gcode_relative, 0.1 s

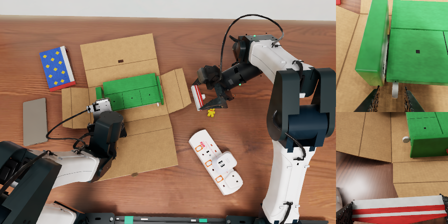R 380 -89 89, -21 78 -60, 97 26 1, 83. L 322 203 39, 78 18 -60, 23 -97 1, 25. Camera 43 1 750, 39 1 -92, 2 -100 -1

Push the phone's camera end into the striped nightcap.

T1 G91 G1 X0.0 Y0.0 Z0.0 A0.0 B0.0 C0.0 S68.0
T2 G91 G1 X-4.5 Y7.5 Z14.1 A-0.1 B0.0 C-0.3 S65.3
